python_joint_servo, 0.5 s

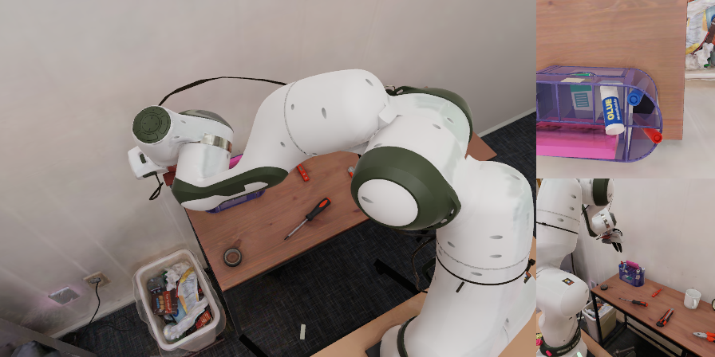R joints 10 24 20 -107 -40 138 -75, 624 287 212, 29 -16 -94, 11 98 -13, 29. Camera 41 357 1031, 47 -25 -85, -47 -88 0
arm.servo_j([0.170, 0.425, 0.356, -1.868, -0.690, 2.411, -1.314])
arm.gripper.move(0.029)

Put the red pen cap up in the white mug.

arm.servo_j([0.173, 0.497, 0.319, -1.874, -0.760, 2.482, -1.267])
arm.gripper.move(0.028)
